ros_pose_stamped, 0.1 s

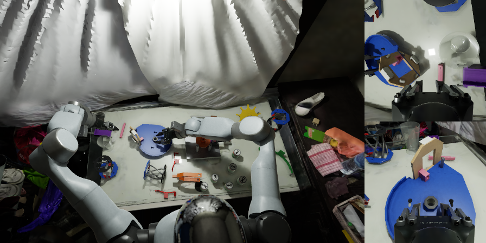R 528 167 39, 13 73 -67, 98 -18 -1, 44. L 569 391 120, 14 -39 -91, 22 91 -35, 29. Camera 14 46 1230, 46 -3 -89, -8 -100 0
right_pose: {position: {x: 0.5276, y: 0.1667, z: 0.0394}, orientation: {x: -0.703, y: -0.584, z: -0.310, w: 0.263}}
right_gripper: {position: 0.0437}
left_pose: {position: {x: 0.5686, y: 0.3907, z: 0.1195}, orientation: {x: 0.095, y: 0.973, z: -0.190, w: 0.090}}
left_gripper: {position: 0.0288}

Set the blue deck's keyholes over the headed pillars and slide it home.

right_pose: {position: {x: 0.5294, y: 0.1708, z: 0.0357}, orientation: {x: -0.703, y: -0.583, z: -0.311, w: 0.264}}
right_gripper: {position: 0.0441}
left_pose: {position: {x: 0.5686, y: 0.3908, z: 0.1194}, orientation: {x: 0.096, y: 0.973, z: -0.189, w: 0.089}}
left_gripper: {position: 0.0281}
